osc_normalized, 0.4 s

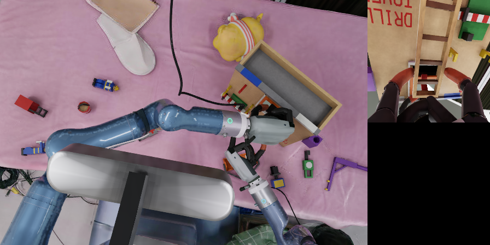R 414 -207 149, 94 -33 9, 34 93 -12, 47, tips 29 97 122, 23 136 141, 4 69 73, -14 77 67, -32 79 67. L 456 -219 266, 77 -17 -61, -34 -92 -18, 27, tips -18 95 116, -2 120 149, 7 71 81, 25 77 72, 45 80 77. Camera 228 -36 1111, 18 4 -98, 20 -98 0

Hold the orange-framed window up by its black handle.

[0.037, -0.026, -0.001, 0.000, 0.000, 0.000, 1.00, 0.000, 0.000, 0.000, 0.000, 0.000, 0.000, 0.000, 0.000, 0.000, 0.000, 0.000, 0.000, 0.000, 0.000, 0.000, 0.000, 0.000, 0.000, 0.000, 0.000, 0.000, 1.00, 0.000, 0.000, 0.000, 0.000, 0.000, 0.000, 0.000, 0.000, 0.000, 0.000, 0.000, 0.000, 0.000, 0.000, 0.000]
